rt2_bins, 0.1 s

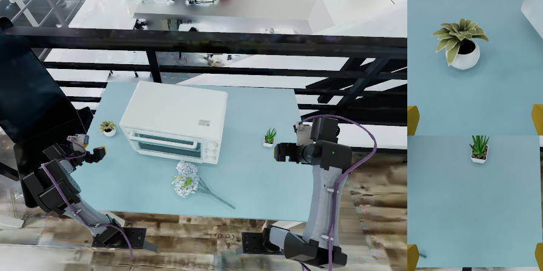R 270 -352 312, 47 -1 -88, -1 -100 0, 93. L 390 504 81, 85 -28 -45, -26 -96 10, 93. Camera -83 -32 979, 53 1 -85, 4 -100 1

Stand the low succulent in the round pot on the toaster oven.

0 128 128 128 128 128 128 0 132 131 121 129 123 126 0
